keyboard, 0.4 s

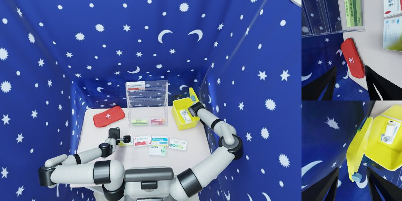R 328 1016 610, 41 71 57, -76 62 -22, 49. L -222 1109 471, 12 68 73, -7 74 -67, 50. Camera 1321, 0 84 55, 100 0 0

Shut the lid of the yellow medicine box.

R> f1 L> x1
